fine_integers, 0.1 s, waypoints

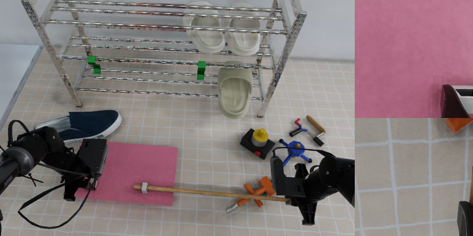R 273 -266 56, 9 9 -99, 100 -1 9, 9. L 276 267 58, 0 -24 -97, -100 1 0, 22. Camera 10 11 764, 58 5 -81, 8 -100 0
27300,-26636,5594,-22170,-22141,-2074,947,27605,26672,5769,20828,-21015,2626,2204

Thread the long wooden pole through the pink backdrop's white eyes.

28198,-25603,5901,-22097,-22471,-2140,0,27949,25777,5749,20876,-21029,2643,0
